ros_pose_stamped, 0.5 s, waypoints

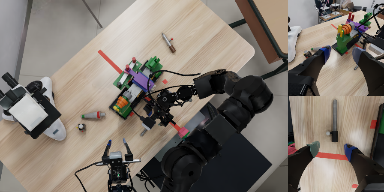R 190 55 51, -5 29 -96, 99 12 -1, 51. L 215 238 218, 75 -61 -26, -63 -78 0, 44. Camera 67 239 1402, 17 -16 -97, -69 -72 0
right_pose: {position: {x: 0.1898, y: 0.0554, z: 0.0510}, orientation: {x: -0.657, y: -0.739, z: -0.093, w: 0.114}}
right_gripper: {position: 0.0509}
left_pose: {position: {x: 0.2155, y: 0.2382, z: 0.2182}, orientation: {x: 0.748, y: -0.262, z: 0.575, w: 0.203}}
left_gripper: {position: 0.0442}

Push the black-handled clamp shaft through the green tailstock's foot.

right_pose: {position: {x: 0.1934, y: 0.0542, z: 0.0371}, orientation: {x: -0.664, y: -0.733, z: -0.097, w: 0.107}}
right_gripper: {position: 0.0247}
left_pose: {position: {x: 0.2157, y: 0.2382, z: 0.2185}, orientation: {x: 0.747, y: -0.263, z: 0.576, w: 0.203}}
left_gripper: {position: 0.0440}
